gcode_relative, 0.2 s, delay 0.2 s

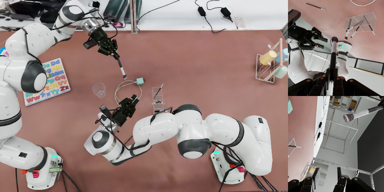R 279 2 242, 77 -63 4, 17 26 95, 39. L 481 98 350, -66 -64 -39, 75 -59 -31, 11. Camera -167 -20 1220, 43 -2 -90, -3 -100 1

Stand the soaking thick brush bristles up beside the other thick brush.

T1 G91 G1 X-1.1 Y9.8 Z-0.3 A5.6 B-5.2 C1.1 S40.2
T2 G91 G1 X-18.3 Y-11.5 Z-13.8 A-4.0 B6.9 C0.3 S0.0
